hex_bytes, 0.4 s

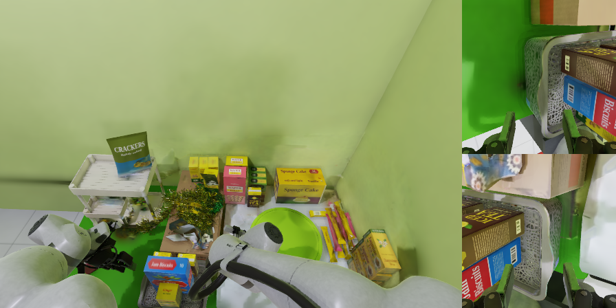R -50 927 319, -52 86 -1, 86 52 -1, 55. L -368 920 326, 48 88 -3, 87 -48 -4, 53. Camera 1073, 1 71 70, 100 -1 0

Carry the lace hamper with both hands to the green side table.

81D7D66B373481582A0008258296BF8D07E782E007
